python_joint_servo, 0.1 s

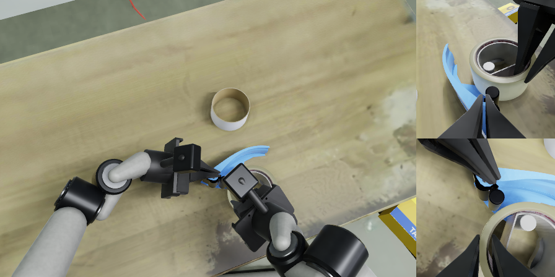R joints 14 11 -46 -134 0 81 8, 348 79 55, 45 38 -81, 64 -77 -1, 12. L joints -20 53 -41 -84 27 -26 -68, 403 122 64, -7 -91 -40, -99 10 -4, 3. Camera 252 166 726, 32 -5 -95, -7 -100 4
right.servo_j([0.241, 0.194, -0.798, -2.332, -0.006, 1.418, 0.134])
right.gripper.move(0.012)
left.servo_j([-0.356, 0.930, -0.711, -1.475, 0.478, -0.456, -1.179])
left.gripper.move(0.003)

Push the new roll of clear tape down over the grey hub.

right.servo_j([0.255, 0.187, -0.805, -2.334, -0.048, 1.416, 0.114])
right.gripper.move(0.000)
left.servo_j([-0.351, 0.937, -0.723, -1.471, 0.464, -0.443, -1.176])
